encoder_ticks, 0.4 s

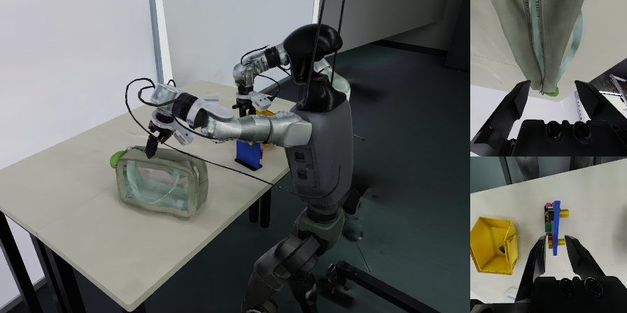R joints -123 -45 115 14 30 -39 72, 261 -56 147, -13 2 -99, 15 99 0, 28. L joints -105 81 -77 42 27 -80 -57, 317 295 199, 37 5 -93, -31 95 -8, 69. Camera -434 949 760, 51 -69 -52, -80 -60 0
645,1542,3354,2203,2384,1601,2868,28,856,2965,1172,2531,2350,1132,1400,69

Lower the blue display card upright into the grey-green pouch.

651,1548,3361,2209,2376,1603,2854,23,855,2965,1171,2531,2350,1133,1401,69
